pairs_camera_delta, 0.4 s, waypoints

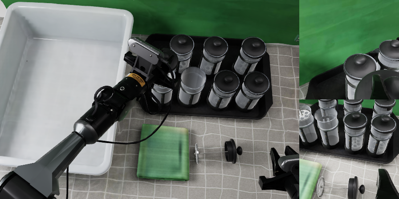R 282 116 740, -10 -56 82, 99 -12 4, 26. L 39 -110 885, 53 -55 65, 82 52 -23, 26. Camera 1014, 0 -42 -91

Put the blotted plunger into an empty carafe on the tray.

R: position x=+0 y=+0 z=+0 grip=+1 | L: position x=-1 y=+9 z=+16 rotation rx=-0.4 ry=-0.4 rz=+0.3 grip=-26
